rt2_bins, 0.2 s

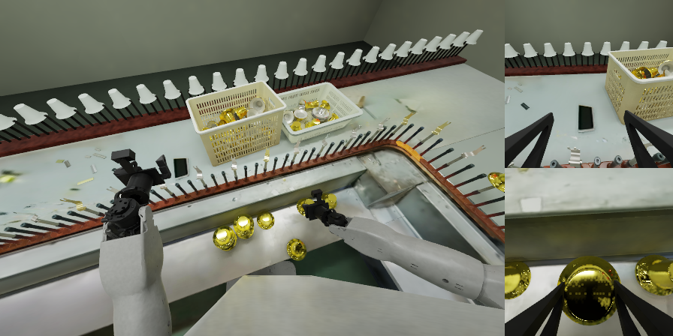R 426 -229 154, 63 17 -76, 24 -97 -2, 59. L 458 409 510, 94 23 -26, 24 -97 0, 89. Base. Head 0 58. Camera 160 61 944, 53 0 -85, 0 -100 0

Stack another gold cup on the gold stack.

0 123 91 129 127 129 121 155 128 128 128 128 128 128 2 128 128 128 128 128
